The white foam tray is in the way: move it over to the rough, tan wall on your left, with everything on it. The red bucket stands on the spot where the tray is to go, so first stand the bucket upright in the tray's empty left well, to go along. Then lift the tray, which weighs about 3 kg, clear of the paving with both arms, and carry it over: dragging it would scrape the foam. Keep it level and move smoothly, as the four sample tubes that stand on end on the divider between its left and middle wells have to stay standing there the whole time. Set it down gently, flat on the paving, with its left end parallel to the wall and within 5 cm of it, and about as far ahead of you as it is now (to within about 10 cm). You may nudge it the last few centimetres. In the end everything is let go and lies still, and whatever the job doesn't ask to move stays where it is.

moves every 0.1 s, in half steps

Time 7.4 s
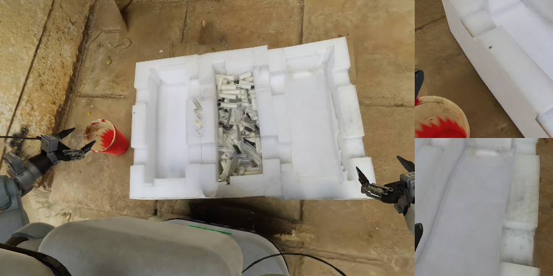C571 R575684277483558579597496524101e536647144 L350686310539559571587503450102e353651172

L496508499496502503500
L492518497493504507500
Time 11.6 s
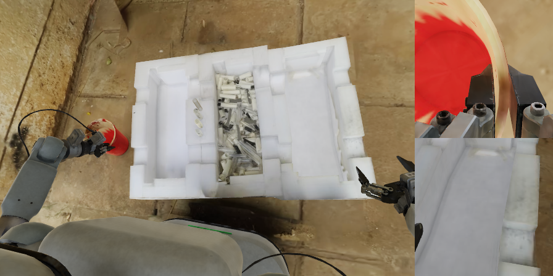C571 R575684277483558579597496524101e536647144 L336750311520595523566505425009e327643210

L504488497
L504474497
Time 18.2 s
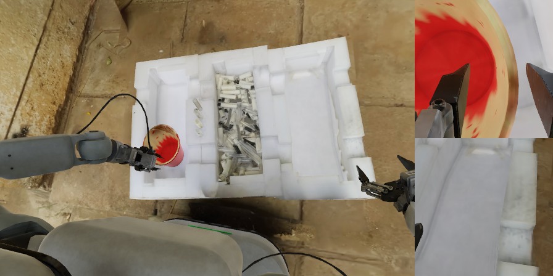C571 R576685279485559579598496522101e537648145 L403732287531595497477504403041e322594263

R500518569496512501500 L478448501
R502526593492518501500e548528554 L474426500
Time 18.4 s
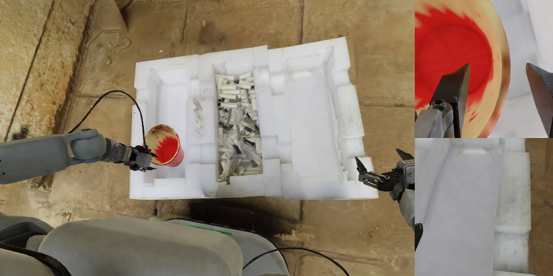C571 R577688286490561578599497515101e540651149 L400726286530595496477503403041e319594256

R498528611492520503500e557532570 L483426480501492508514
R498532613492520503500 L494436456501486518514
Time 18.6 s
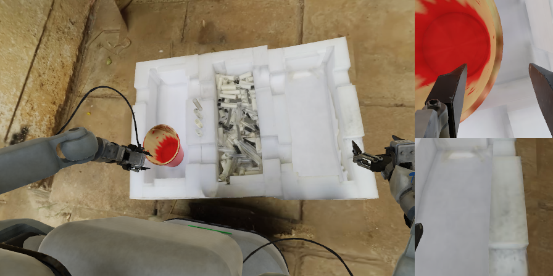C571 R578691298495563577600498507101e547652156 L397720285525597498481503402048e316595246

R501534615492520503500 L514462429499484522528
R502540611488520502500e638432583 L523486424500482524521
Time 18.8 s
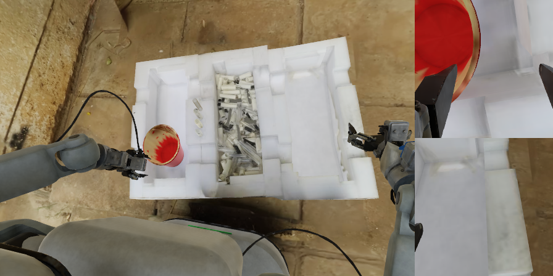C571 R578692307499564577600500501101e555650161 L398716281519598500486503401059e315595244

R504548607486520500500e619446606 L522504414498484527540
R506546608488522500500 L508510414498486531532
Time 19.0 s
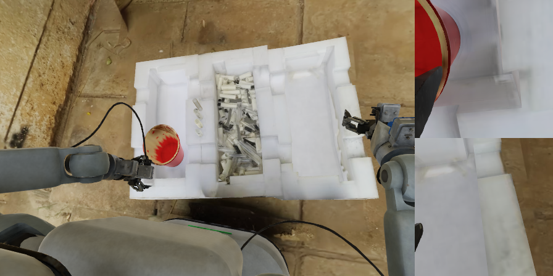C571 R579697318505567574600500493101e568644171 L402716273513599500493501400079e322586260

R508542612490522499500 L493536426498486531521e662456711
R507538614490522501500e541504644 L491562425496486531506e646536671
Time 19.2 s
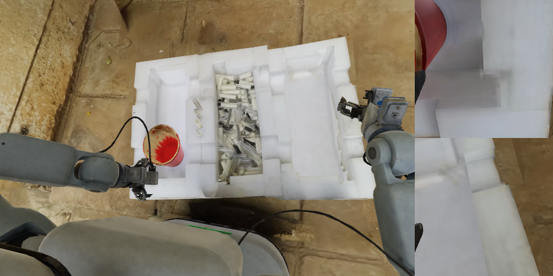C571 R579701329511570571599500484101e573646184 L402718268504600501499501400100e335579279

R509536616486518502500e539488652 L494562446497494519500e603558610
R513534615484514500500 L502548475
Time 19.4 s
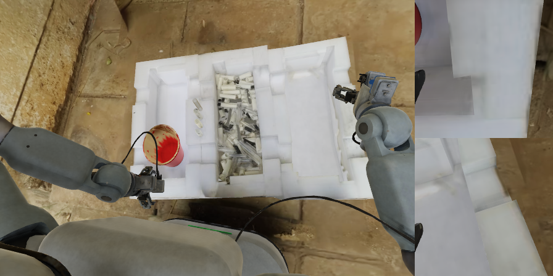C571 R580706343515574565597501476101e577644203 L402726262497600500501500400100e347586292

R517532615478504501500 L494524501
R512534611472496502500e531396681 L494510501e540490526
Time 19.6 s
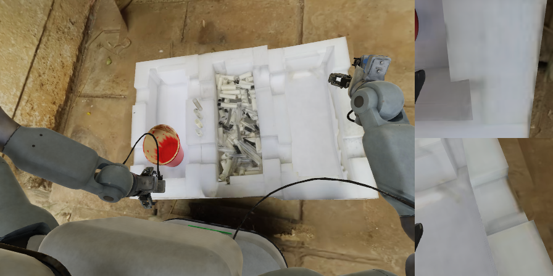C571 R578709354513580559597502477101e580639219 L402728261497600499502500400100e350587294

R530522591468488501500e526354674 L498504502e553478533
R533516576466482501500e504332675 L492502503
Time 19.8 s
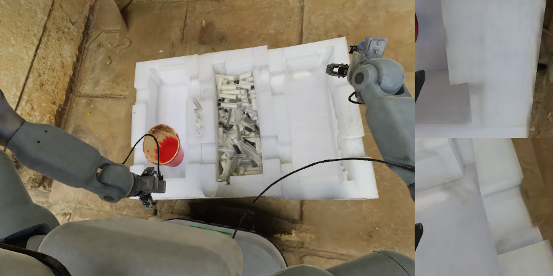C571 R577712360509584554598502480101e581631230 L403728261497600499502500400100e354585297

R540516569464478499500e471324686 L492502503
R549516570462474500500e424326709 L494502503e544482522
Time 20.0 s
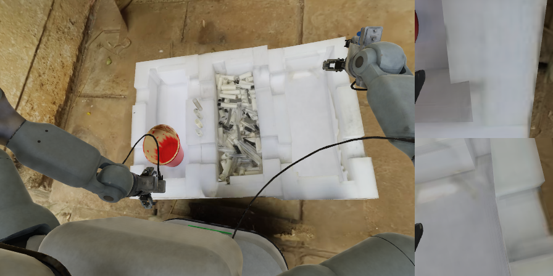C571 R573717365501590545599505489101e579619247 L402728261497600499502499400100e357584298

R565528573465474495500e373374721 L496502503e559476528
R587532584469476492500e305452729 L493502505
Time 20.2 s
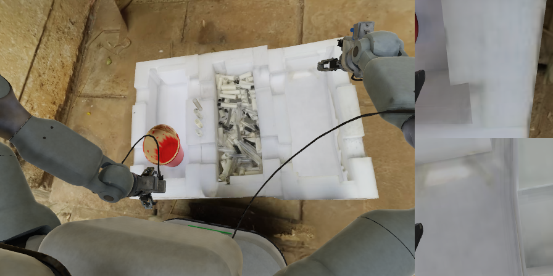C571 R570726367493594534600509496101e571612262 L403728261497600499501500400100e362582300

R599512582482486486500e314510677 L492502503
R594486589497490480500e340556619 L494502503e541486514
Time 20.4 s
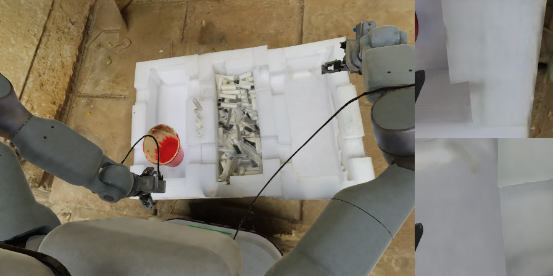C571 R577732369493596526600508498101e558613275 L402728261497600499502499400100e364581301

R563454588508492483500e394548566 L494502503e541486514
R532466552506494487500e451528525 L493502505
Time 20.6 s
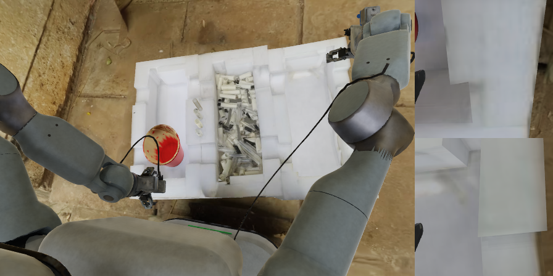C571 R580728378496596529600504501101e549617281 L402728261497600499501500400100e367580302

R526488510501498492500 L494502503
R510502497 L496502503
